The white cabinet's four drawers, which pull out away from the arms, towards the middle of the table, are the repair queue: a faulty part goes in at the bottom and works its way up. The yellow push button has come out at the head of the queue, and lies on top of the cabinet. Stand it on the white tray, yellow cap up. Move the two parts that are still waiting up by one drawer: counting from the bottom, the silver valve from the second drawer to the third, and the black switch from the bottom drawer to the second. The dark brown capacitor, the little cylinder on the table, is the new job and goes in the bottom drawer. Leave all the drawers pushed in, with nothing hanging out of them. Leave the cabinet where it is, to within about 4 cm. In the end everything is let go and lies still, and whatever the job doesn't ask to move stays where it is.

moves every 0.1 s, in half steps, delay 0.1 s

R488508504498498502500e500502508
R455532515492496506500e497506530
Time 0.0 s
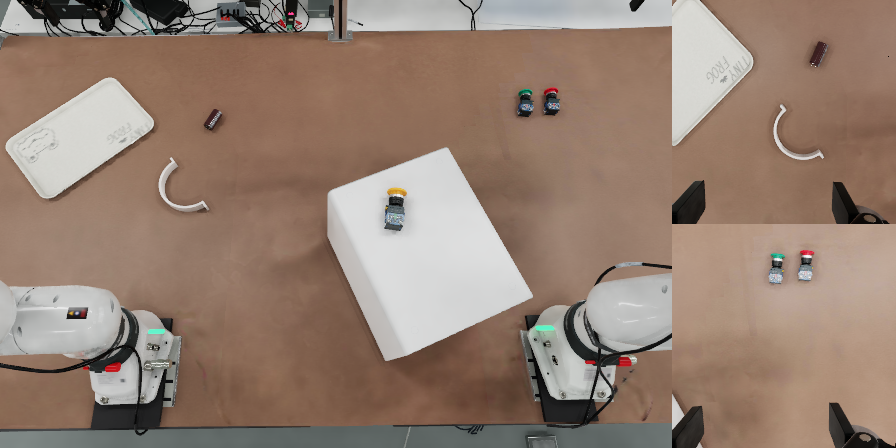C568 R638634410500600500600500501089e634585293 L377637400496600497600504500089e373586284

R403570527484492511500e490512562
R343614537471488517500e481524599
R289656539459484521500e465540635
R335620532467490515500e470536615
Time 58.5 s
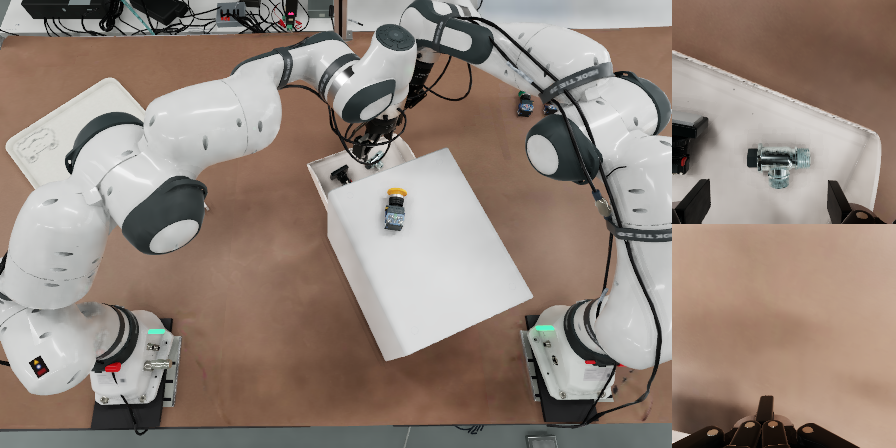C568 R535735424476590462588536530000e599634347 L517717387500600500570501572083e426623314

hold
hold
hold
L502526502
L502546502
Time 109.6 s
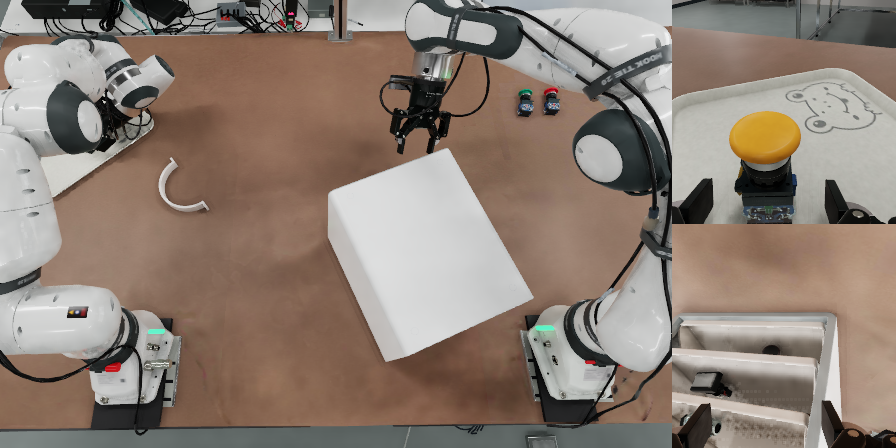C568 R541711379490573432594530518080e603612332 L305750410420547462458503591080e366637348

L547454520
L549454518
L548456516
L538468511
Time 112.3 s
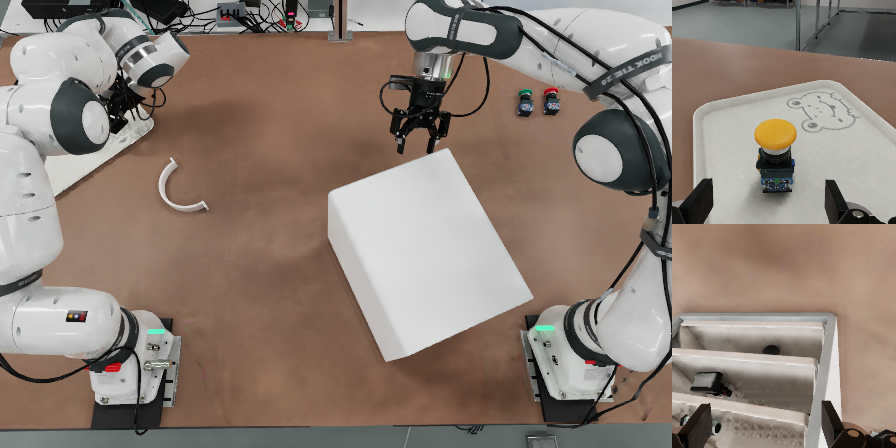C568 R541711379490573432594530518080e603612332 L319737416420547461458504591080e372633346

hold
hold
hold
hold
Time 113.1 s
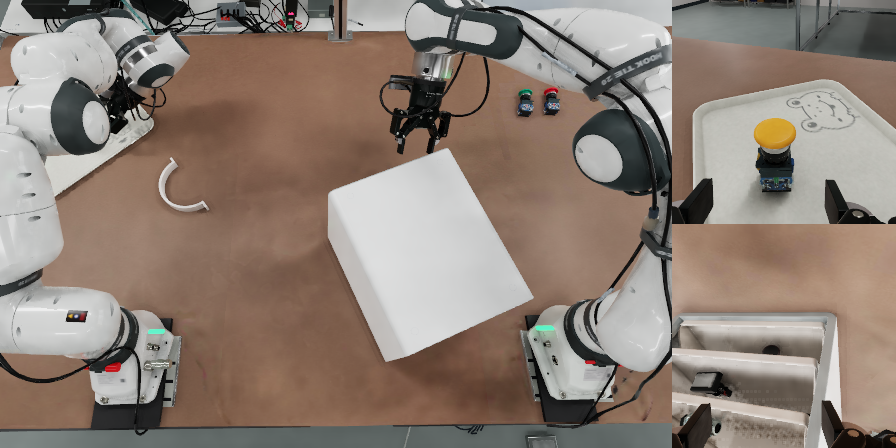C568 R541711379490573432594530518080e603612332 L319737416420547462458504591080e372634347

hold
hold
hold
hold
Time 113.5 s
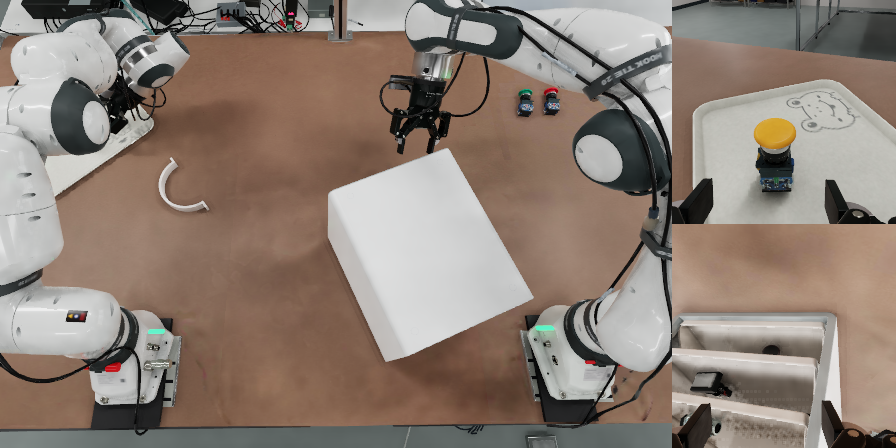C568 R541711379490573432594530518080e603612332 L319737416420547461458504591080e372634347

done
